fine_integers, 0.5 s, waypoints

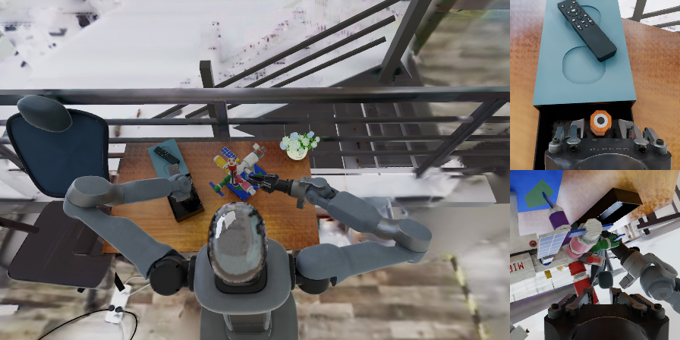R 413 -25 247, 34 92 -20, -86 39 34, 22. L 502 313 46, 47 18 -86, 36 -93 0, 51. Camera -157 -35 1370, 48 -1 -88, -2 -100 0
41339,-2472,24671,-8067,17432,11039,2223,50245,31281,4594,-28906,-5430,-7898,5087

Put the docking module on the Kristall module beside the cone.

41354,-2488,24664,-8062,17435,11032,2275,50446,31385,4217,-28935,-5496,-7743,0
